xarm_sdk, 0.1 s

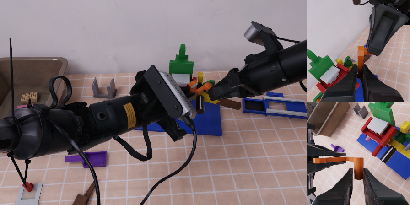R 366 -98 193, 23 71 -67, 55 -66 -51, 13. L 362 -39 190, 55 -79 -28, -83 -48 -28, 7. Camera 14 18 543, 68 2 -73, -1 -100 -3
right.set_servo_cartesian([366.0, -98.1, 192.7, -142.7, -32.6, 17.3])
right.set_gripper_position(111)
left.set_servo_cartesian([362.4, -39.4, 189.9, -135.2, -66.9, -102.5])
left.set_gripper_position(55)

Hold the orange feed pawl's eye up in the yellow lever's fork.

right.set_gripper_position(40)
left.set_servo_cartesian([362.4, -39.4, 190.1, -135.3, -67.0, -102.4])
left.set_gripper_position(0)
